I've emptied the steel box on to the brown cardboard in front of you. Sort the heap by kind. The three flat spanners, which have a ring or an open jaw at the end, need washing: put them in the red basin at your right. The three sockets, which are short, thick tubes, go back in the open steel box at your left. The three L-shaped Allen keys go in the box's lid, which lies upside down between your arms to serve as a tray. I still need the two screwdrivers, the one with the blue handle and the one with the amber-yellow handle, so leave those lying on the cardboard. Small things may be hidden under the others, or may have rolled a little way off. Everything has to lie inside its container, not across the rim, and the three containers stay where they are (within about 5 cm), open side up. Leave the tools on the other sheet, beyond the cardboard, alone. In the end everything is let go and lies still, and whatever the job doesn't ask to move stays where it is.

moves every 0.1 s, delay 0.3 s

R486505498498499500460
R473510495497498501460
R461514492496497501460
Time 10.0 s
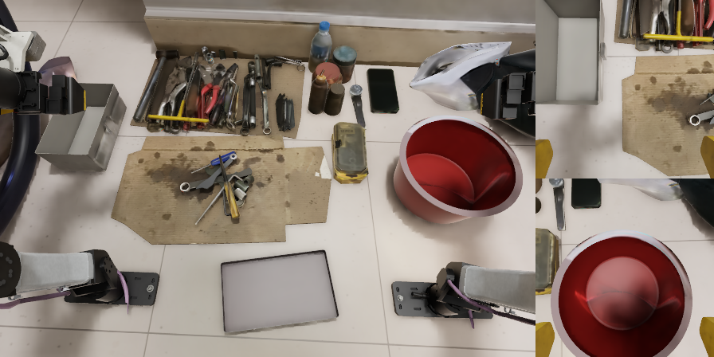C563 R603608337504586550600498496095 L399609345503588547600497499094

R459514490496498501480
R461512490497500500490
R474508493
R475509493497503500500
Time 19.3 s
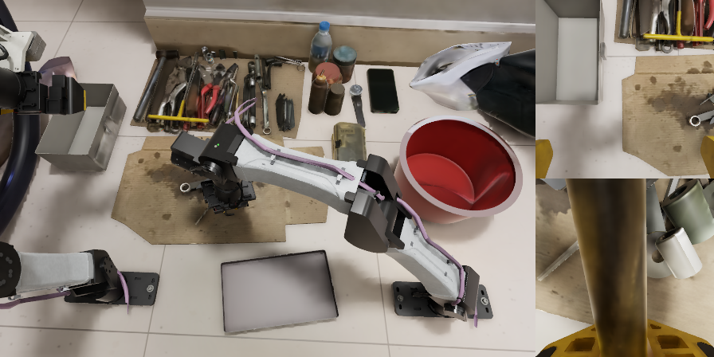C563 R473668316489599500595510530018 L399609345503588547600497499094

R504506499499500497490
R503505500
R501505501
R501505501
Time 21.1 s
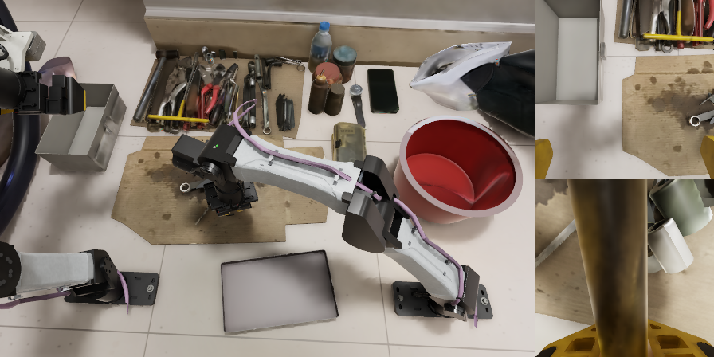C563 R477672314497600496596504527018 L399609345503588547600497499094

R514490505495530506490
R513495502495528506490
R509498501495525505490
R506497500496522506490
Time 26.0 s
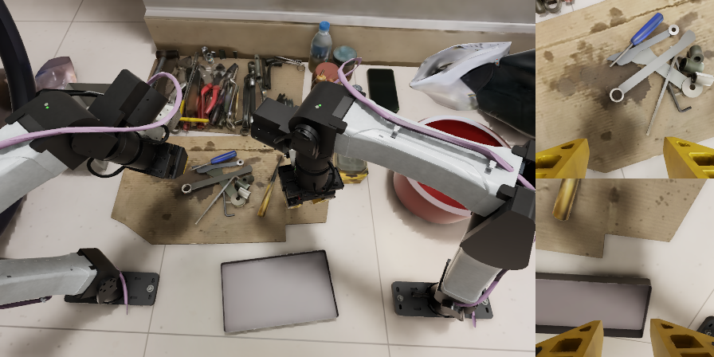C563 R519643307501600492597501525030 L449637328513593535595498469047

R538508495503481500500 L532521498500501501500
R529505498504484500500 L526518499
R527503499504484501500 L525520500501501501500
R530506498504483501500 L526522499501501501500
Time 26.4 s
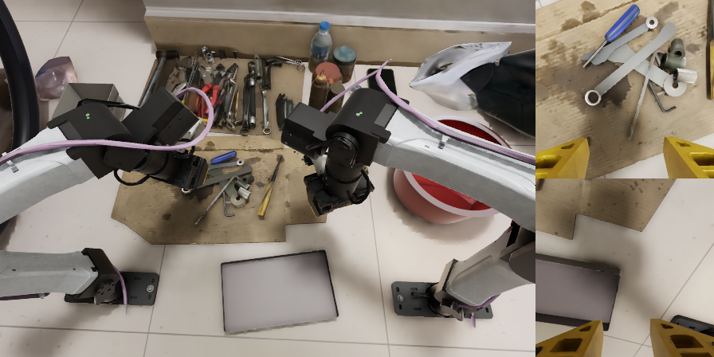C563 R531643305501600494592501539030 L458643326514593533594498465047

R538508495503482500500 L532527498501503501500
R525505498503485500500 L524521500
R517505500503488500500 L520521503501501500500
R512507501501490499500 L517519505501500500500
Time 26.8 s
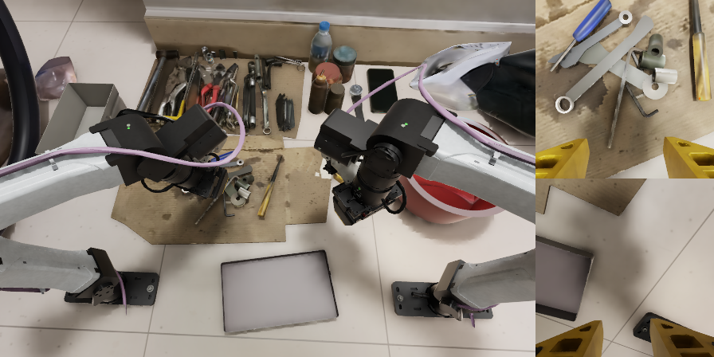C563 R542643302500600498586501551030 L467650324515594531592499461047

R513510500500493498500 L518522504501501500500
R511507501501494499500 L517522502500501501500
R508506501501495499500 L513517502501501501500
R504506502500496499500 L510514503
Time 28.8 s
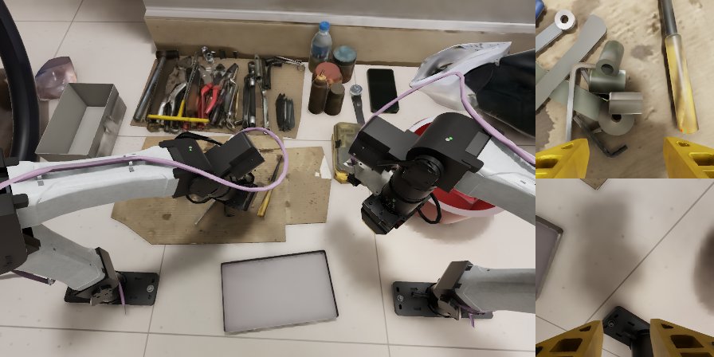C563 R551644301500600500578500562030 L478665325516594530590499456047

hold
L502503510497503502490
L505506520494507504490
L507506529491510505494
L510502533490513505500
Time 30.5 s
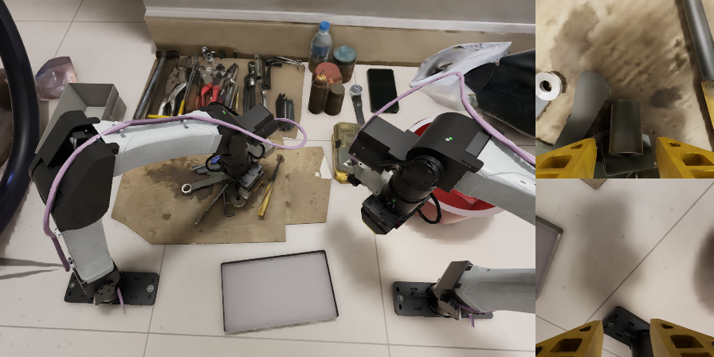C563 R551644301500600500578500562030 L481676339508599511578501437037

L502506504
L501504503
L500503502
L499502501
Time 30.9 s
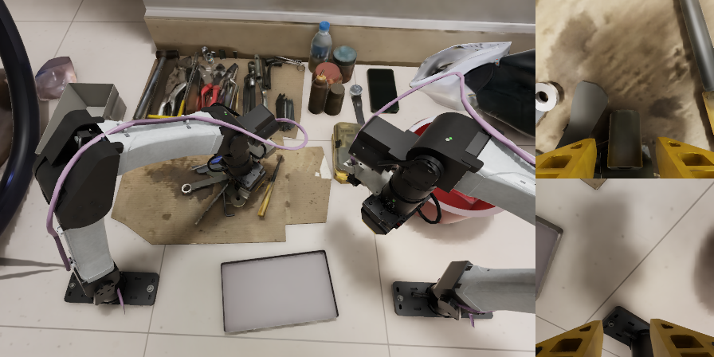C563 R551644301500600500578500562030 L482677340508599511578501437037

L498502501
L498502500
L498502500
L498502500
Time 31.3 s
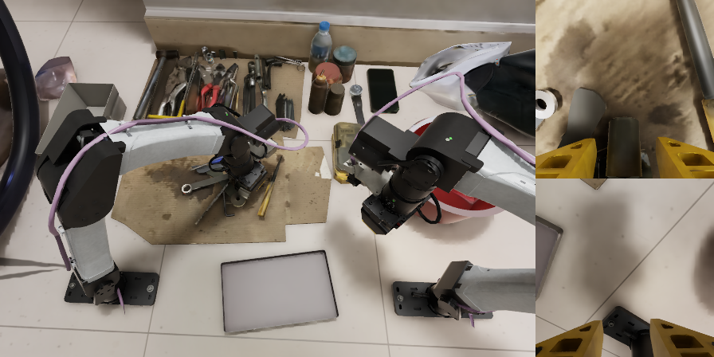C563 R551644301500600500578500562030 L483678340509599512578500437037

L499502500
L499501499
hold
hold
hold
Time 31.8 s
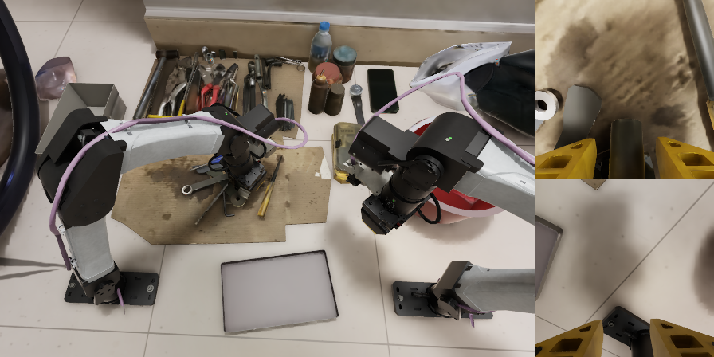C563 R551644301500600500578500562030 L482678341509599511578500438037

L499499499500500501462
L499499500500500501462
L500499500500500501481
L500499499499500500480
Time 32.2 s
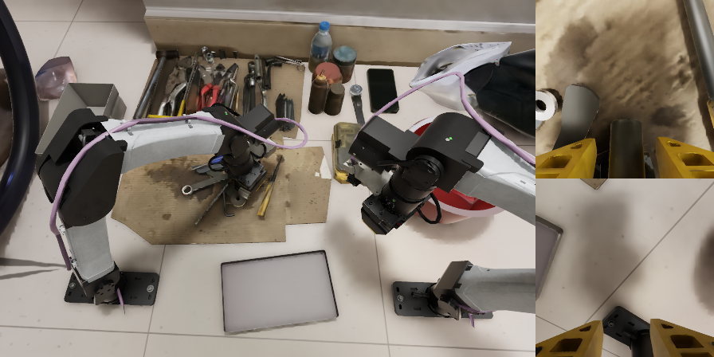C563 R551644301500600500578500562030 L482678340509599511578499438020

L500499499499500500480
L500494500
L500488500
L501478502
L501469503
L495460506
L488454508502500498490
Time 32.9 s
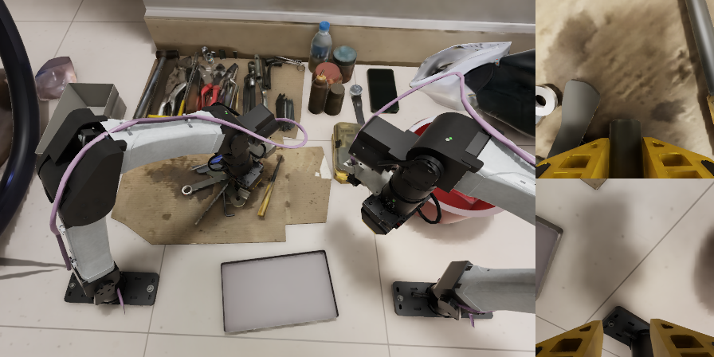C563 R551644301500600500578500562030 L481677340507599509578500438020

L477451510503500498490
L471449512503501497490
L479460508504502497490
L490473504503502497490
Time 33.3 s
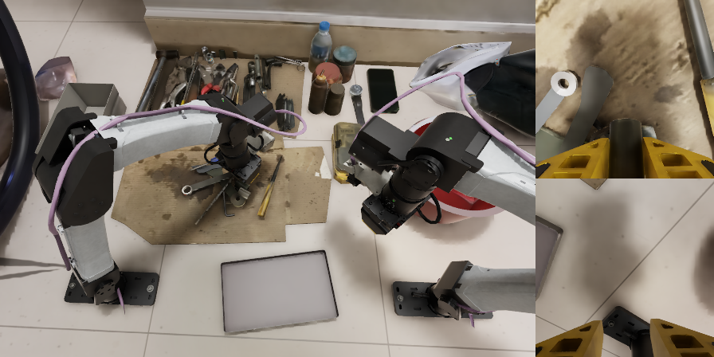C563 R551644301500600500578500562030 L478669341506600507579500439020

L500483501503503497490
L503487501503502497490
L505486502504502496490
L506486502504502496490
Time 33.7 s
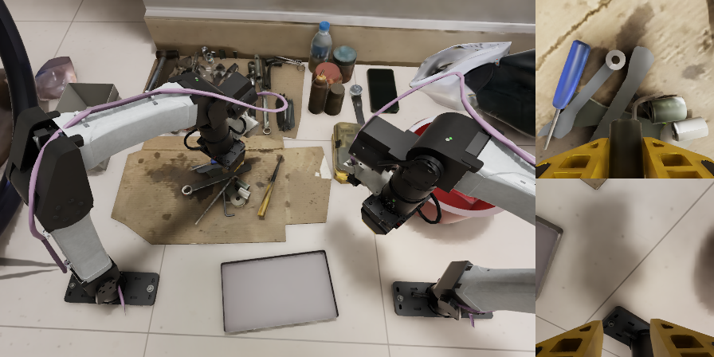C563 R551644301500600500578500562030 L472663343505600507580500439020

L505487502504501496490
L504489503503501497490
L504493503502501498490
L503497502
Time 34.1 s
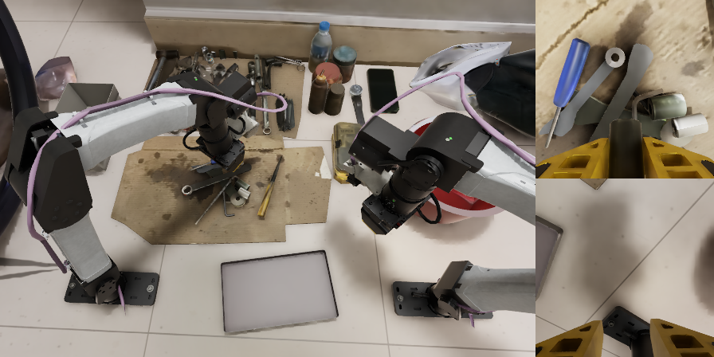C563 R551644301500600500578500562030 L472661343506599508579500439020

hold
hold
hold
hold
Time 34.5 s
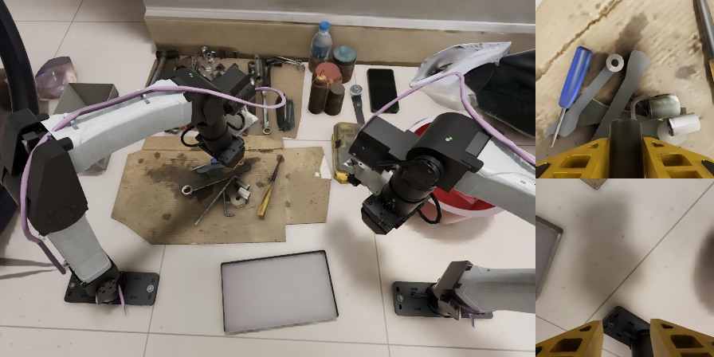C563 R551644301500600500578500562030 L472659344508599510579500438020

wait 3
R487502503501493500491 L487498503500497500490
R475503506502486499491 L474494506500495500490
R468504508503481499495 L462491507500493500490
R463503511504480500500 L451490508500491501490
R465501513505481502500 L449492506499491502490
R474499511504486502500 L463497501498495503490
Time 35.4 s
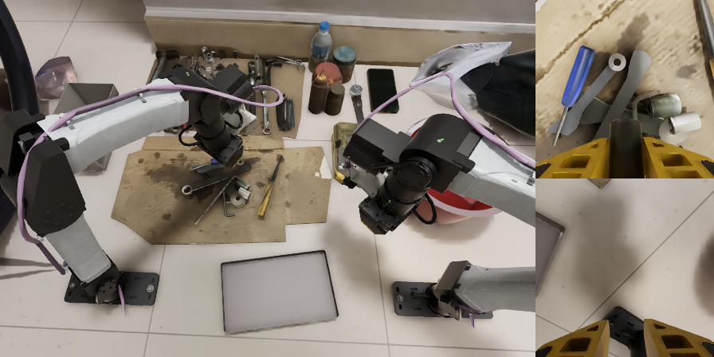C563 R547646301502600499573499569022 L469657346510599511580499440020

R475499510504485502500 L463500500497495503490
R473500510504484501500 L460501500496495503490
R467501510504481501500 L450499501496493503490
R473501509503485501500 L461499499497494502490
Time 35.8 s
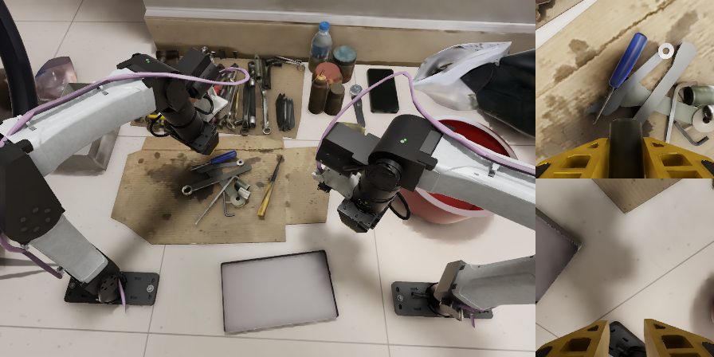C563 R540647303501600502562498579022 L458653349510599514585499447020

R473501509503485502500 L462499498497495502490
R472500509504484502500 L462500498496495502490
R467501509504481502500 L455500500496494502490
R472502508504485501500 L462502498496495502490
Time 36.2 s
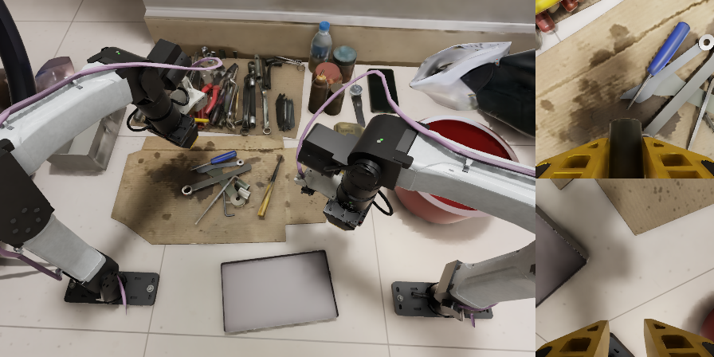C563 R533648305501600504550496586022 L446651352508599515588500453020

R473502508503485501500 L464501497497496501490
R471502509503484502500 L463501498497496501490
R466502509504481502500 L456501499496494501490
R472502507503485502500 L464502498496495501490
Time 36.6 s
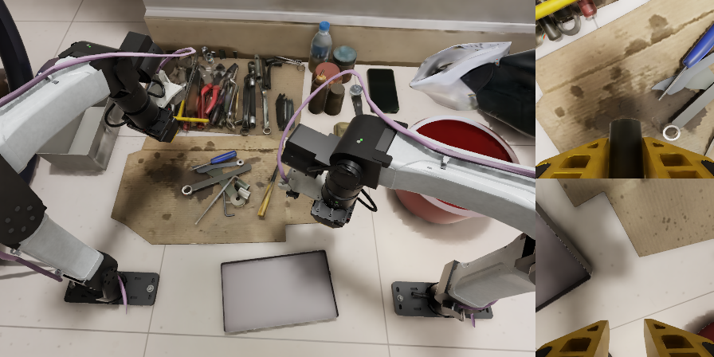C563 R526648307500600506538495593022 L434649355507599515591500459020

R472502507503484502500 L466502498496495501490
R471502508503484502500 L465500500497496500490
R466503508504481502500 L458499503498494500490
R471503506503485502500 L466499503498495500490
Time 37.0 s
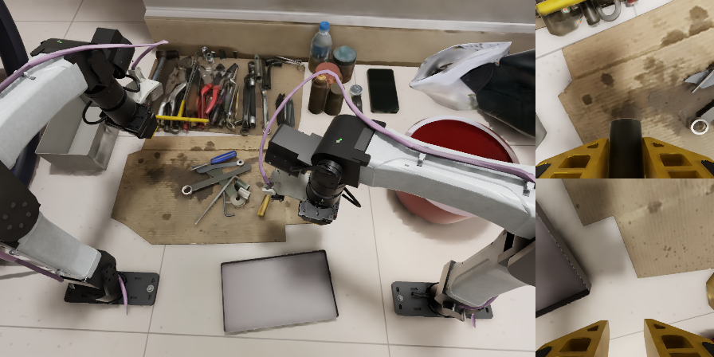C563 R520649309498600507524494597022 L422649356505599514594500466020

R472503506503484502500 L468501504498495500490
R470503507503483502500 L467503505497496500490
R465503508503481502500 L459505506497494499490
R471504506502485502500 L465507504496495500490
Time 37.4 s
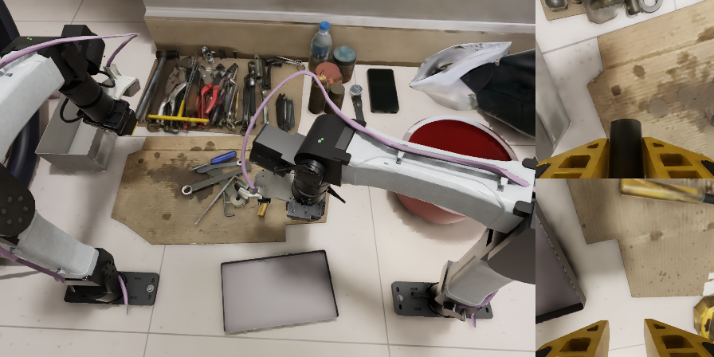C563 R513650311496600509511492599022 L411647358504599516596500472020

R471504505502484502500 L467508504496495499490
R471504505502483502500 L467508505496496499490
R465504506502481502500 L460507507497494499490
R472505503502485502500 L466508504496495499490
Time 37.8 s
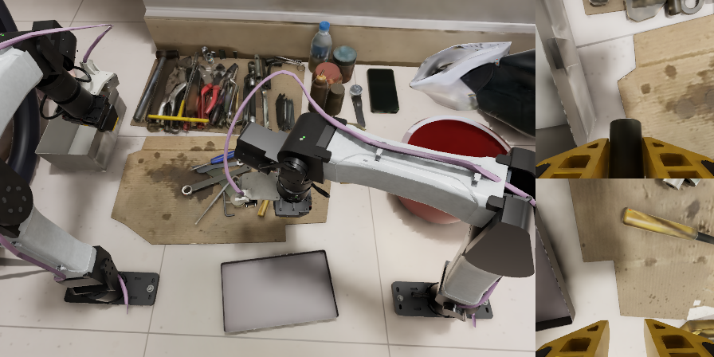C563 R506651313493599510497490599022 L399647360503599516598501479020

R472507503502484502500 L468513503496495499490
R471507503502483502500 L469518504496495499490
R464507505502480503500 L462522505496493498490
R470506503501484502500 L468518505497494499490
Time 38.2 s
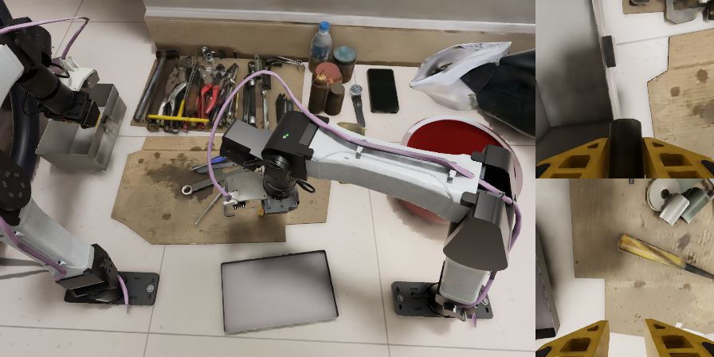C563 R499651315491599511484488598022 L388647363502599516599501485020

R471507502500484502500 L472524506499494499490
R469507501500483502500 L477530506499495499490
R465509501500480503500 L473540507499493499490
R474510498499484501500 L478538502497494498490
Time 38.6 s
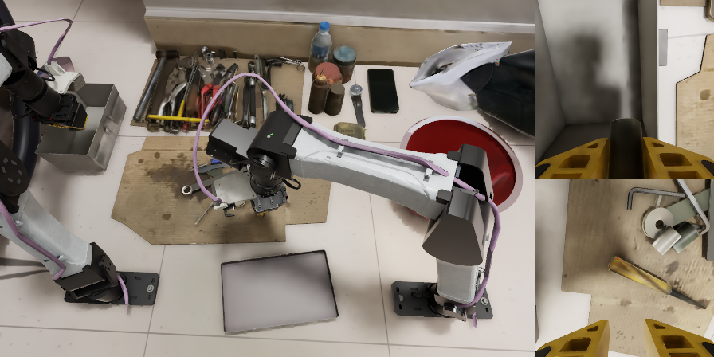C563 R492652317488599512470485594022 L378652364501599514600500492020

R474512497499483501500 L484545500497496498490
R470511499499482502500 L490547500498497499490
R467512499499480503500 L492551500498498499490
R463517499499476502500 L492552499498498498490
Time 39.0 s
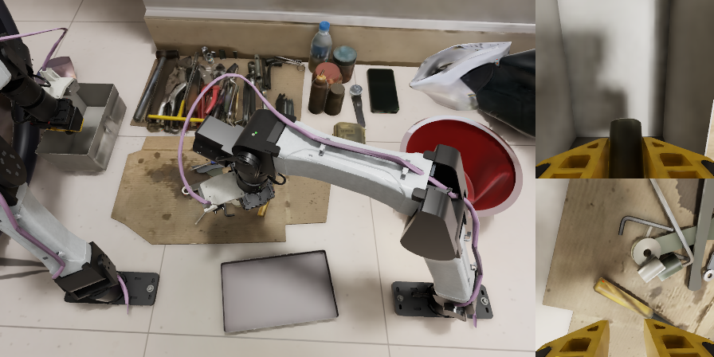C563 R485654319485598511458483589022 L372659366500599515600501497020

R461520498498474502500 L492548499
R468517497498478501500 L494535499
R474520494498479501500 L496524499
R480520493497480500500 L497516498
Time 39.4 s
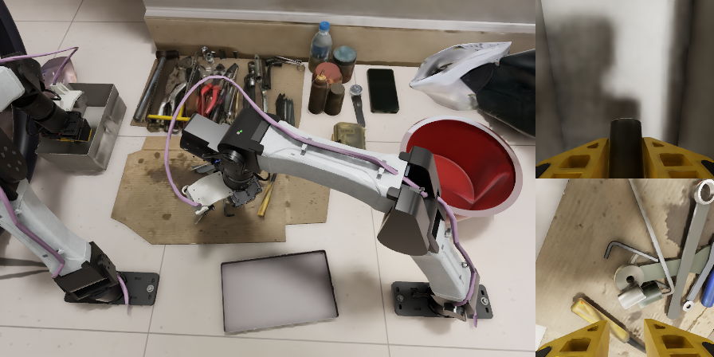C563 R474656322479597510443480580022 L371672366500599514600500497020

R478520493498481501500 L499514496498499498490
R480519494498484501500 L500515493496499498490
R486520492497487499500 L500515492496499498490
R489519492497490499500 L500514492496499498490
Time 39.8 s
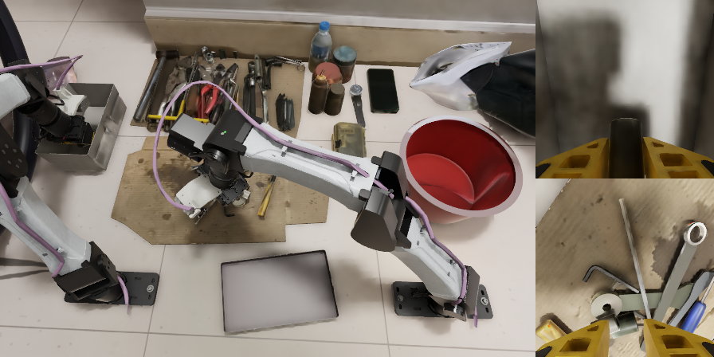C563 R467660324476597506431478569022 L370674367499599517600501497020

R490518491497491500500 L500510494497499498490
R492518491497492499500 L500504498
R491519492497493500500
R490521492497493500500
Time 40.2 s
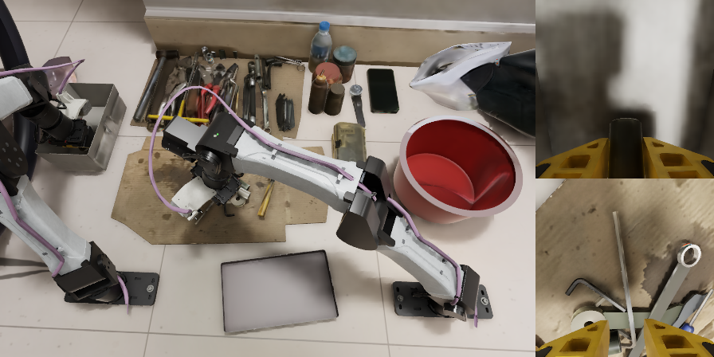C563 R464663324475597505425478563022 L370678365501599513600500498020

R490520493497494500500
R490517493497495500500
R491515493497496500500
R492511493498497501500
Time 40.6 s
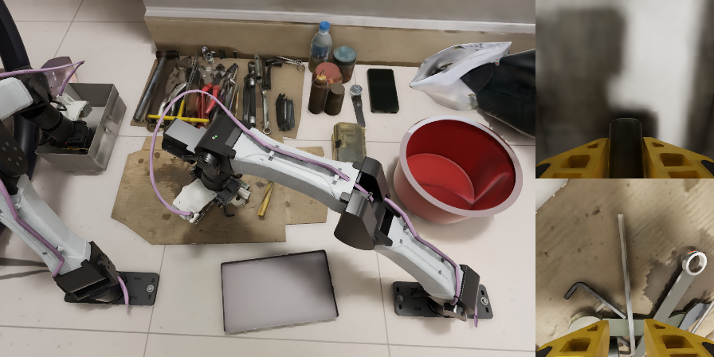C563 R463665324476597503423479560022 L370678365501599513600499498020

R494509492497497500500
R495509492497497500500
R495508492498497500500
R496509492498497500500
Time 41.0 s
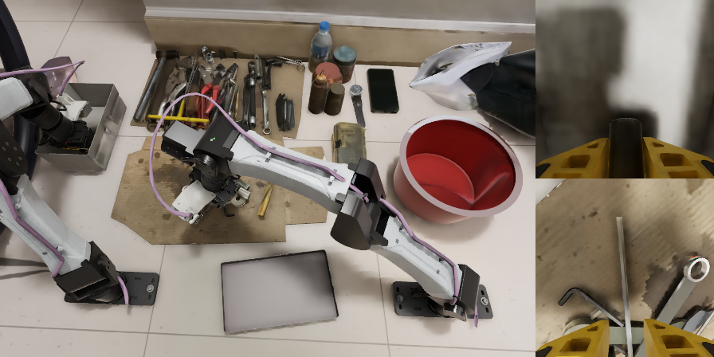C563 R462667324476597503422479559022 L370678365501599513600499498020

R497508494
R499508497
R500506500
R500503502
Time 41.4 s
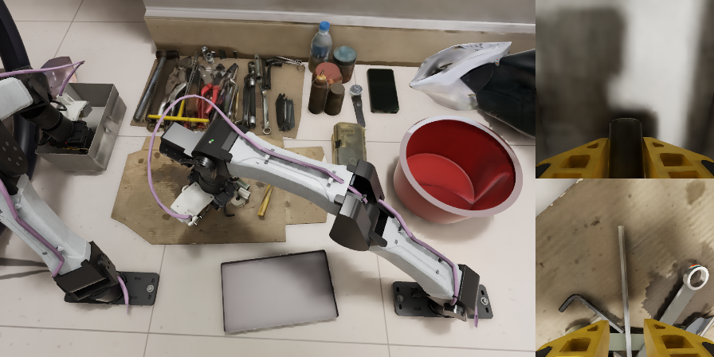C563 R461667322475597501421479557022 L370678365501599513600499498020

R499500502
R499499502
R500497502
R500497502
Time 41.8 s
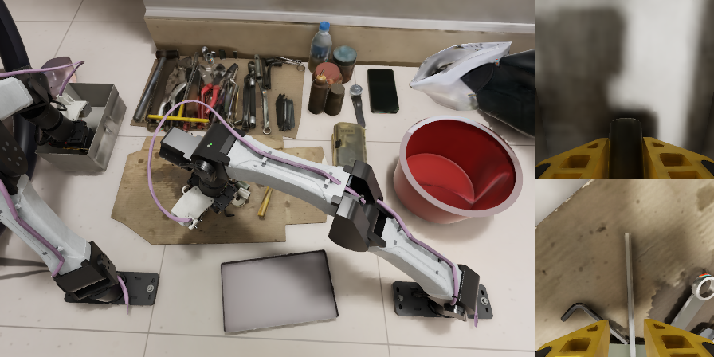C563 R461669321476597500420480557022 L370678365501599513600499498020

R500497502
R501498502
R501498502
R501498501
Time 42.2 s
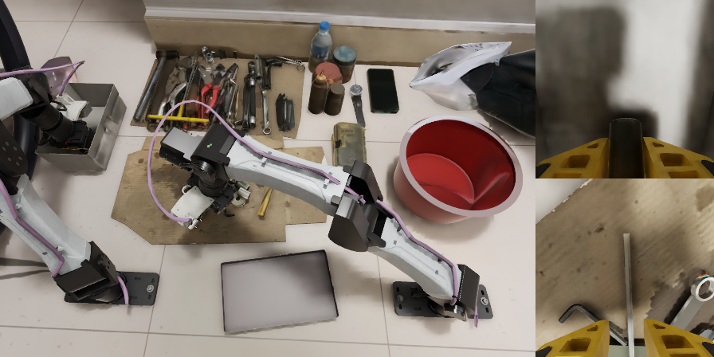C563 R461669322475597500420480557022 L370678365501599513600499498020

R500498501
R500498501
R500498501
R500498500
R500498500
R500498500
R498507502500502500500 L500499500500500500514
R496517503500503500500 L500499500500500500514
R494525503500504500500 L499499500500500500513
R494533503499504499500
R495534502499503499500 L500486501
R495532502 L500474501
R497526501 L500461500
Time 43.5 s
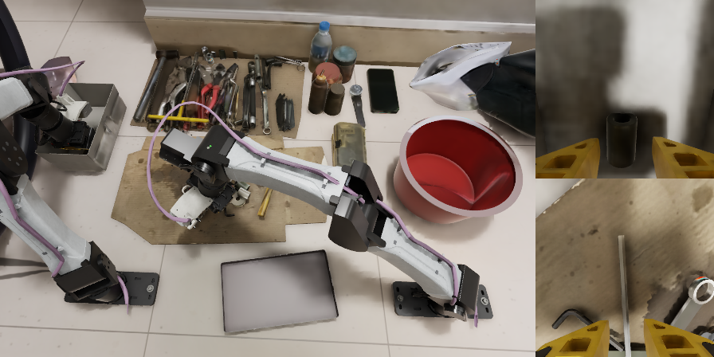C563 R459672322474597500421479558022 L370678365501599513600499498033

R496519501 L501454498
R498517501 L502452495
R499515500 L503448493
R501514500 L504447492
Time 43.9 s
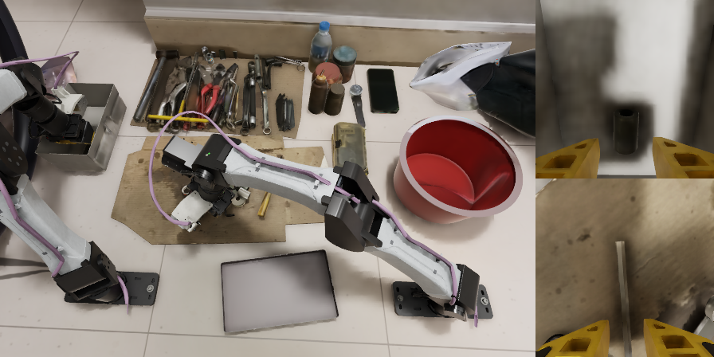C563 R458678323474596500422478558022 L369670367501599513600499498033

R502514499499502498500 L504456491
R502513499 L505472490
R502513499 L505486489
R502512499 L504492491
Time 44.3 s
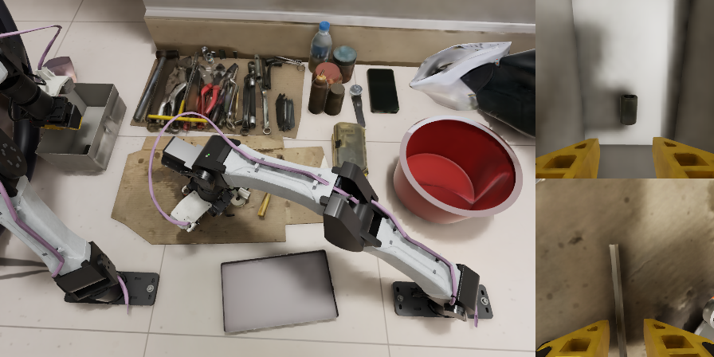C563 R457678323473596501422478558022 L369656369500599515600500498033

R501510499 L502493494
R501508499500501498478 L502492497
R501505500500500499478 L501492498
R501502500500500499493 L500493499
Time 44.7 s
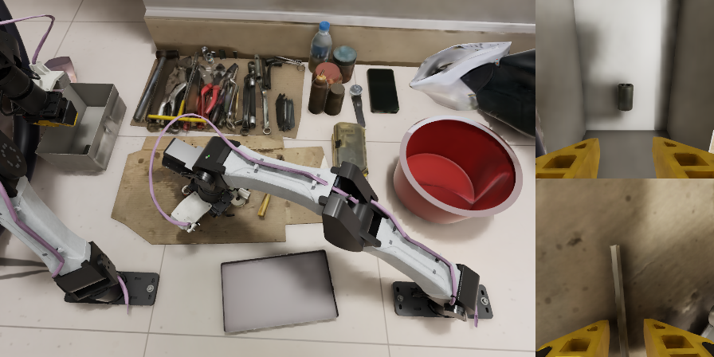C563 R458680323474597500422479559022 L370654366502599511600498498033

R501502499 L500497499
R501502499
R501502499 L500502500
R502498501 L500502500
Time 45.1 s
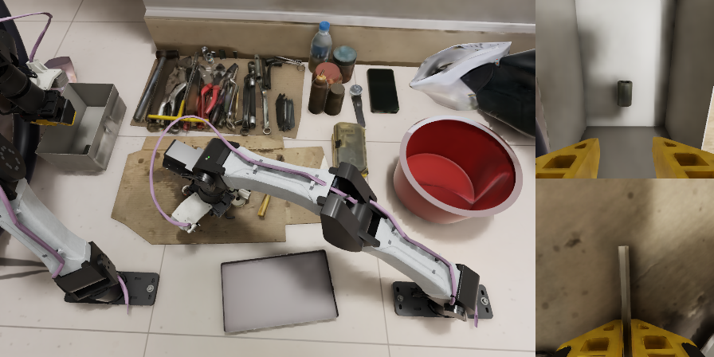C563 R458681323474597500423479560005 L370651366501599513600499498033

R504495502 L500502500
R508492505 L500502500
R511488508 L500502500
R512480508 L500502500
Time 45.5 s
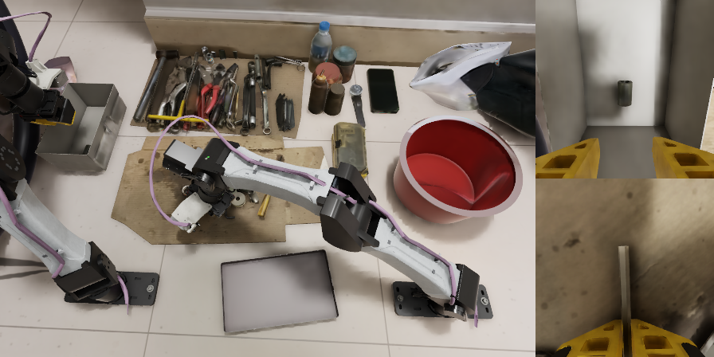C563 R458681323474597500423479560005 L370651366501599513600499498033

R512472508 L500502500
R511462507 L500502500
R507453505 L500502500
R508454497 L500502500
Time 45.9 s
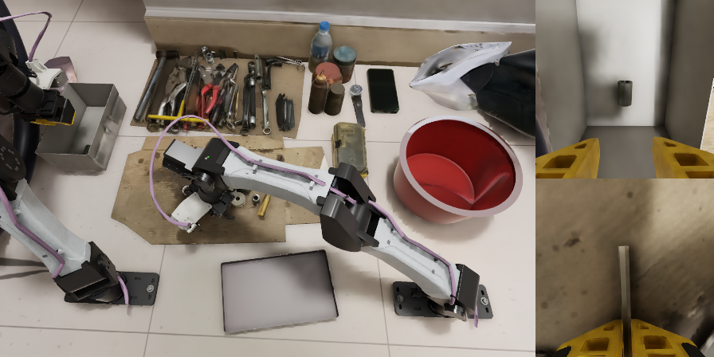C563 R459681323476597500422481560005 L370651366501599513600499498033

R513464490 L500502500
R518473486
R515464488
R507453489503499505496
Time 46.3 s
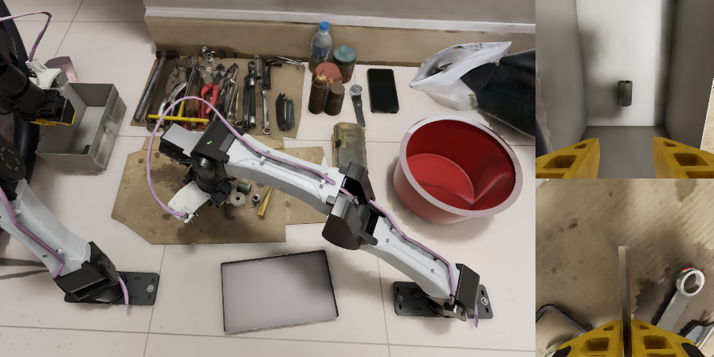C563 R460672324475597500423480561005 L370651366501599513600499498033

R503450490504499508496
R500454491504499508496
R500461493503499507496
R499465495503500507496
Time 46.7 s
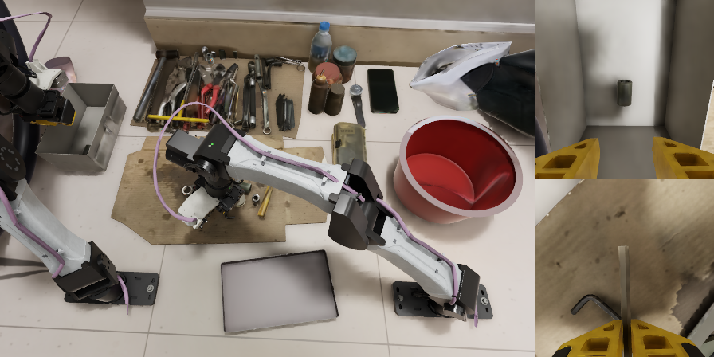C563 R466670321481598498422487561005 L370651366501599513600499498033

R501466495503500507496
R501464494503500507496
R498463496504499508496
R495464498504499508496
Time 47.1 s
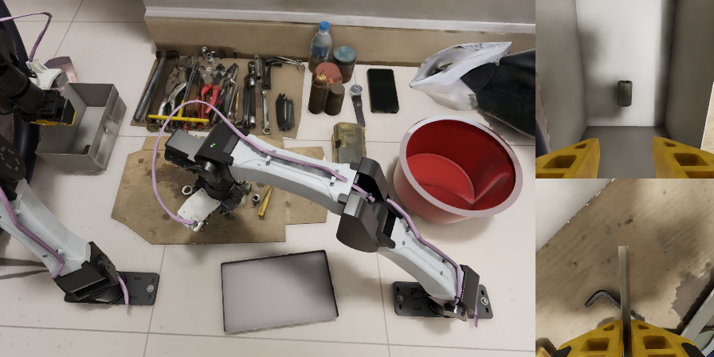C563 R467669318482598497422487561005 L370651366501599513600499498033

R496467499504499508496
R496469499503500507496
R496469500503500507496
R496469500503500507496
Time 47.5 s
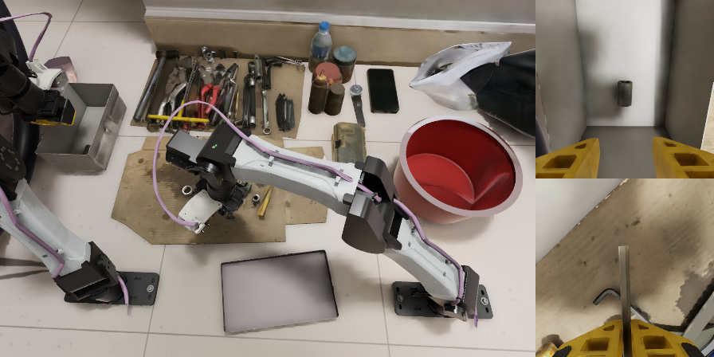C563 R468667318481598498422486561005 L370651366501599513600499498033

R496470500503499507496
R497475500503499506496
R498486500502499504496
hold
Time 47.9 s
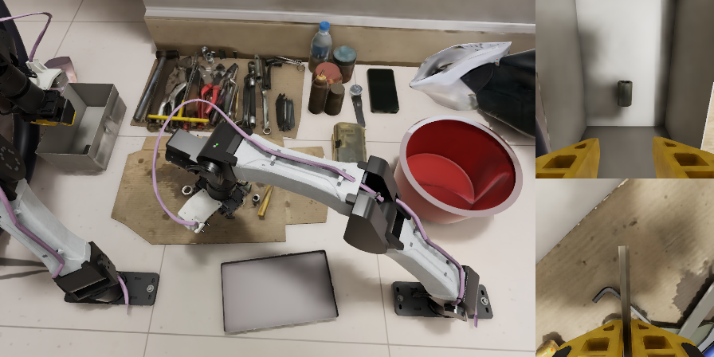C563 R467663317478598499422483560005 L370651366501599513600499498033

R500508500
R501510500
R500508500
R500508500
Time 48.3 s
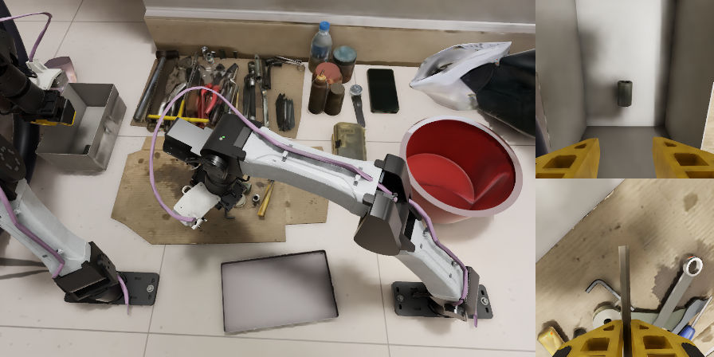C563 R466657317473596501423478560005 L370651366501599513600499498033

R500508500
R500507500
R501507500
R501507500
R500506500
R500505500
R500502500
hold
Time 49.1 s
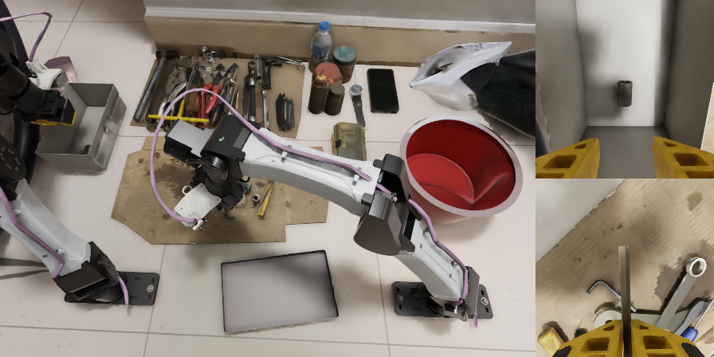C563 R467659317474597501423479560005 L370651366501599513600499498033

R500497500
R500497500
R500498500
R505498489500502500496 L514500494501502500515
